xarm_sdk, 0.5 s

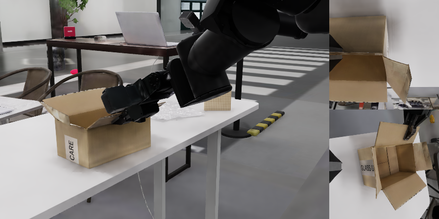R 390 17 177, 20 72 -67, 96 -26 0, 0. L 358 315 119, 82 -8 -56, 56 -5 83, 4. Camera -291 961 373, 59 -77 -25, -79 -61 0
right.set_servo_cartesian([390.3, 16.6, 177.3, -180.0, -48.1, 74.7])
right.set_gripper_position(0)
left.set_servo_cartesian([357.7, 315.1, 119.3, 124.4, 0.2, 84.6])
left.set_gripper_position(35)

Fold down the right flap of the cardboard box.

right.set_servo_cartesian([406.6, 61.3, 138.9, -179.7, -48.1, 75.2])
left.set_gripper_position(0)
